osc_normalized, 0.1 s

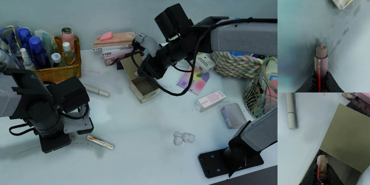R 303 -177 101, 28 46 -84, 76 -64 -9, 12. L 149 90 14, 0 -3 -100, -98 -20 1, 12. Camera -86 -8 574, 53 -24 -81, -23 -96 13

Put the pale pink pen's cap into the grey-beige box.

[0.002, -0.002, 0.000, 0.000, 0.000, 0.000, 1.00, 0.000, 0.000, 0.003, 0.000, 0.000, 0.000, 1.00]
